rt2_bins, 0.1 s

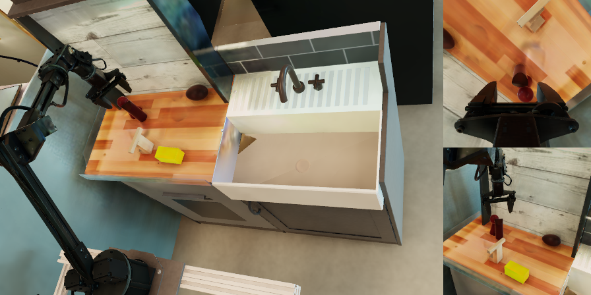R 401 181 203, 2 -1 -100, -70 72 -2, 56. Camera 21 -500 792, 34 49 -80, 23 -87 -43

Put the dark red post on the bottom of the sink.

0 127 126 128 126 130 126 0
